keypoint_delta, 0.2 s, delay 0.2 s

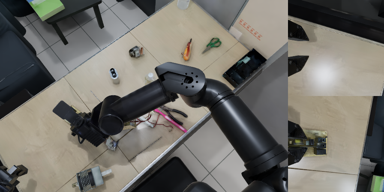R -284 863 191, -46 82 34, 59 0 80, 17. L -435 771 -30, -15 98 11, 58 0 82, 32. Camera 904, 0 95 33, 100 0 0

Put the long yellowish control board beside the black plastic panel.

R496428498513500519494500491 L500500500497500496503500504
